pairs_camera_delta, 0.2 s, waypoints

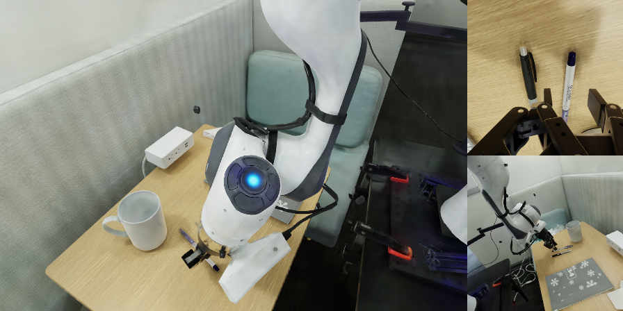R -56 210 608, -22 52 82, -74 46 -49, 43. Camera 604, 0 -74 -67

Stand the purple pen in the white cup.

position x=-2 y=+10 z=+4 rotation rx=+0.0 ry=-0.3 rz=-0.2 grip=+1
